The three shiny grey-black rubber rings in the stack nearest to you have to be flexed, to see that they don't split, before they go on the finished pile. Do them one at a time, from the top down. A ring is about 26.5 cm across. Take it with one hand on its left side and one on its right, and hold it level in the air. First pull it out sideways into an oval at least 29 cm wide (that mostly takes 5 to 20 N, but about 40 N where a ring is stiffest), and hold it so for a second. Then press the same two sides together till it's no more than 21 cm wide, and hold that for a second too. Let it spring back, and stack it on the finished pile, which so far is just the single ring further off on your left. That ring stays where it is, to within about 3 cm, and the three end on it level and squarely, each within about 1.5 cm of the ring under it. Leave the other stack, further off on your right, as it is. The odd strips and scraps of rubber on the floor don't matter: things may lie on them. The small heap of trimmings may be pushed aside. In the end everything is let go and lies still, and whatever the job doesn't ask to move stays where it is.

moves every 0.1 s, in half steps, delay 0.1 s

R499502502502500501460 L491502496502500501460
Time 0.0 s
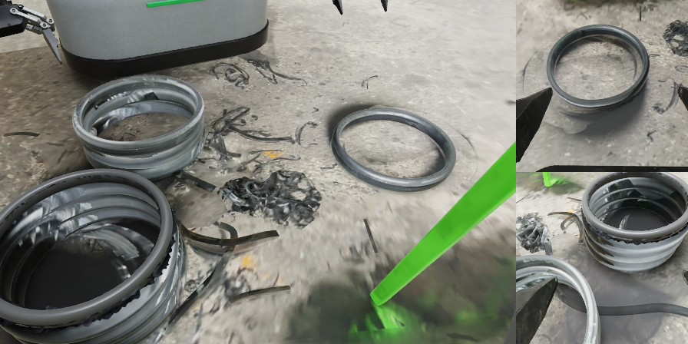C543 R412575386553559439424501435102e333483499 L562574457517559421402501480102e509489587

R501504503504502501460 L481506494506500502460
R501512509512506507464 L444514480516498504463
R502520516521510513483 L412520467523496507482
R509522521525510514494 L377518447526496510493
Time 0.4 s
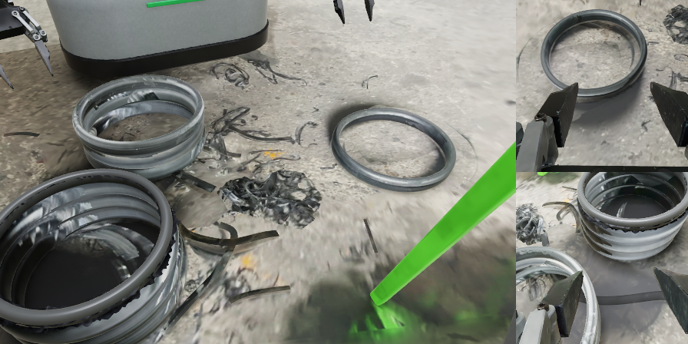C543 R410579388546568443421502439058e334484498 L553579455517568429403501478057e508492585

R513522522526510515500 L366522442530496512500
R512524524528512516500 L355520436529496514500
R511524522528512516500 L359522437530496512500
R512524520528512516500e484516422 L356528445535502510500e724560348
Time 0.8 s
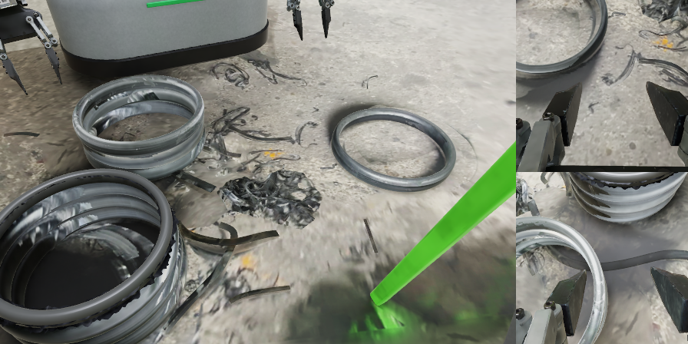C543 R410587395530586458414505449057e333488488 L526584443514584447404497471056e519506568

R510526519528514517500e447478358 L346540454544502509500e687578290
R506528524527508519500 L337546456550502509500e602600265
R506530528529508518500 L335548456553502508500e521608259
R504532523529510518500e499496362 L334544447550502509500e451602272
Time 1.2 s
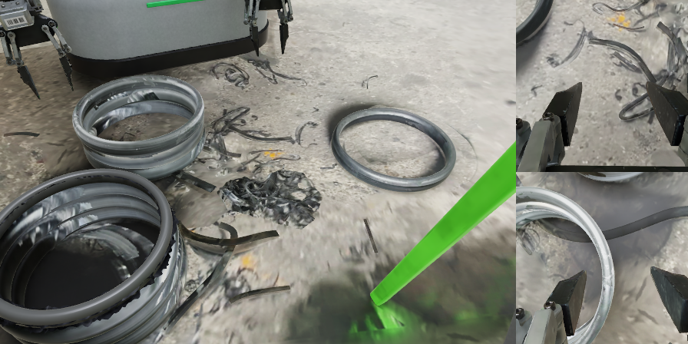C543 R411592400518595474410505457057e330488469 L502591437508595470406497467056e537516539

R502532518527510519500e513506376 L344536438542502508500e538522210
R500528515525510519500 L381530446532498506500
R501526513522508515500 L433532456529500497500e548442265
R503516503512504509500e517506447 L460522465517502496500e503464363
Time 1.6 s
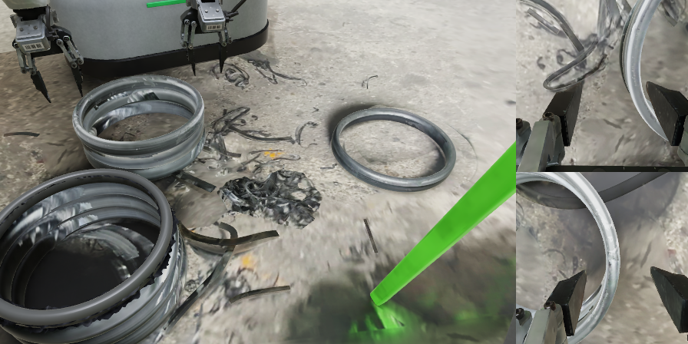C543 R412597405504600492406501465057e332489450 L472597428499600497406498465056e540521497

R500510500505502504500e506492457 L482514480508500497500
L497510497
L496502499e503492486
Le508492490
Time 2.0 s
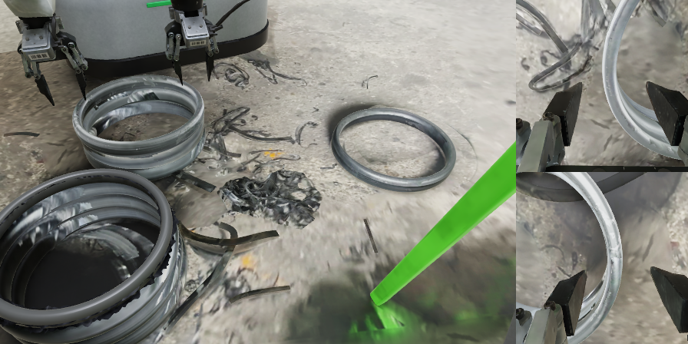C543 R412599405503600494406500466057e333490444 L470599426500600500406500465056e539518483

hold
hold
hold
hold
R500512500500500500488 L501514503500500500488
